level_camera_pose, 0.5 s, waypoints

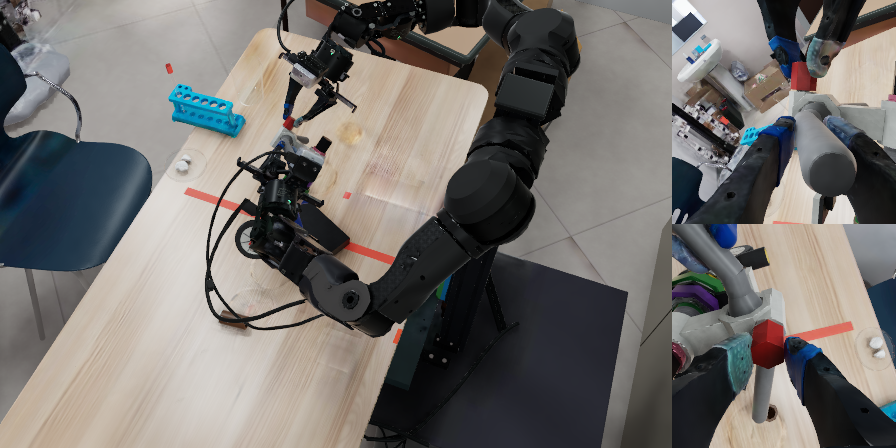R -78 957 864, -56 65 -52, -78 -21 59, 16. L -87 957 800, 5 8 100, 80 59 -9, 15. Camera 1240, 0 83 56, 100 0 0
R480739466444565448422479559016 L478739450505508600580559491015

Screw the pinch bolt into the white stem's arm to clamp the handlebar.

R480740466443565449437507578000 L478739450505508600580559491000
